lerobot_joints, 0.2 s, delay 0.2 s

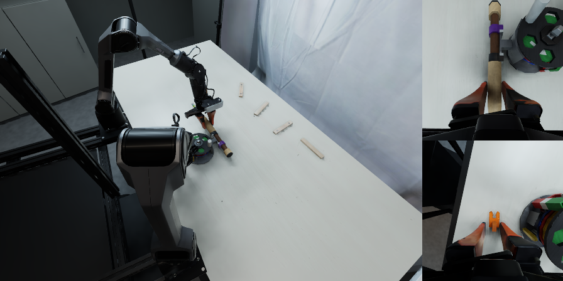R joints 58 99 -40 19 30 -63, 122 -43 20, -5 19 -98, 97 25 -1, 25. L joints -13 115 -66 -37 44 99, 322 79 34, -2 -41 -91, -100 5 0, 26. Camera 14 -423 688, 33 51 -79, 84 -54 1
{"right_j1.pos": 58.4, "right_j2.pos": 99.2, "right_j3.pos": -40.4, "right_j4.pos": 19.2, "right_j5.pos": 30.3, "right_j6.pos": -63.0, "right_grip.pos": 25, "left_j1.pos": -12.8, "left_j2.pos": 115.4, "left_j3.pos": -66.0, "left_j4.pos": -37.2, "left_j5.pos": 44.3, "left_j6.pos": 98.8, "left_grip.pos": 26}

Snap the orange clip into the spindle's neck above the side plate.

{"right_j1.pos": 58.4, "right_j2.pos": 99.5, "right_j3.pos": -40.4, "right_j4.pos": 19.4, "right_j5.pos": 29.9, "right_j6.pos": -63.2, "right_grip.pos": 21, "left_j1.pos": -12.8, "left_j2.pos": 115.4, "left_j3.pos": -66.0, "left_j4.pos": -37.2, "left_j5.pos": 44.3, "left_j6.pos": 98.8, "left_grip.pos": 0}
